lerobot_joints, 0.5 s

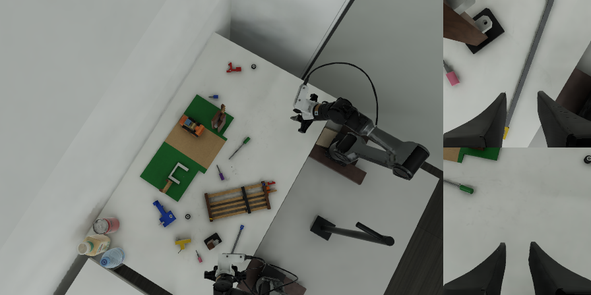R joints -10 56 -38 14 51 -25, 223 -298 160, 46 7 -88, 14 -99 0, 23. L joints 20 70 -34 -16 62 90, 167 307 82, 5 -21 -98, -88 -47 6, 31. Camera 291 131 1440, 8 -14 -99, -86 -50 0
{"right_j1.pos": -9.8, "right_j2.pos": 55.7, "right_j3.pos": -38.3, "right_j4.pos": 13.5, "right_j5.pos": 50.6, "right_j6.pos": -25.4, "right_grip.pos": 26, "left_j1.pos": 20.4, "left_j2.pos": 69.9, "left_j3.pos": -34.3, "left_j4.pos": -16.4, "left_j5.pos": 62.2, "left_j6.pos": 89.5, "left_grip.pos": 35}

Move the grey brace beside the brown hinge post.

{"right_j1.pos": -9.8, "right_j2.pos": 55.7, "right_j3.pos": -38.3, "right_j4.pos": 13.5, "right_j5.pos": 50.6, "right_j6.pos": -25.4, "right_grip.pos": 25, "left_j1.pos": 16.9, "left_j2.pos": 68.8, "left_j3.pos": -36.7, "left_j4.pos": -13.4, "left_j5.pos": 63.9, "left_j6.pos": 59.2, "left_grip.pos": 37}
